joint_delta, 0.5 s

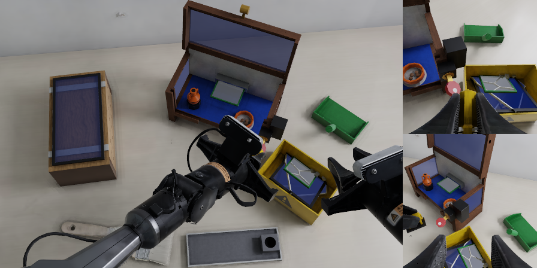R joints 14 45 -35 3 25 -3, 261 -236 274, 85 22 -48, 25 -97 0, 40. L joints -49 108 -73 -18 8 14, 329 -109 180, 49 -63 -60, -76 -65 6, 15. Camera 4 33 950, 44 -6 -89, -13 -99 0

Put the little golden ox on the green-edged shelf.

R500500500500500500501 L568611324551572478494
